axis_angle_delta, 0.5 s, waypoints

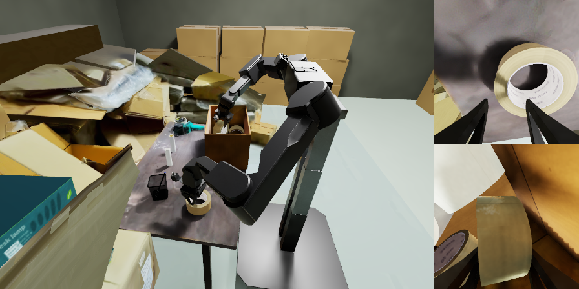R 357 -319 129, 22 -13 -97, 88 -40 26, 52. L 397 257 82, 2 1 -100, -31 -95 -1, 45. Camera 216 869 793, 11 -82 -56, -99 -14 0

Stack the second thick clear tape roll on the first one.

right position: 1.0 3.0 14.0; rotation: 0.70 0.03 -0.72 9.4; gripper: 1.2
left position: 1.7 -4.6 15.4; rotation: -0.97 -0.18 0.16 25.2; gripper: 4.6
